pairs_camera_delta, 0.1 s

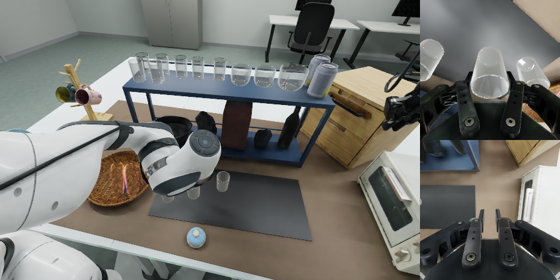R 477 -38 492, 1 54 84, 99 12 -9, 22. L -65 168 702, -16 48 87, -91 27 -32, 54. Camera 700, 2 -73 -68

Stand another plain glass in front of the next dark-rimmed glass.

R: position x=+0 y=+0 z=+0 grip=+1 | L: position x=-2 y=+0 z=-6 rotation rx=-0.3 ry=+0.4 rz=+0.4 grip=-41
